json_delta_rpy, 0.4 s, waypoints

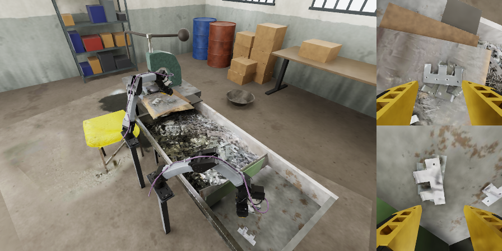R 337 -600 44, 9 -6 -99, -67 -74 -2, 73. L 463 456 260, 49 4 -87, 29 -95 13, 72. Camera -211 -860 1067, 44 65 -62, 83 -56 0

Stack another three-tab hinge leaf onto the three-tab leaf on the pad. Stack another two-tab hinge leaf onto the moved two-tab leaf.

{"right": {"position": {"x": 32.0, "y": -1.2, "z": 9.4}, "rotation": {"roll": -4.9, "pitch": -7.1, "yaw": 8.0}, "grip": 0.79}, "left": {"position": {"x": 32.6, "y": -23.6, "z": -9.0}, "rotation": {"roll": -1.6, "pitch": -1.6, "yaw": -5.7}}}
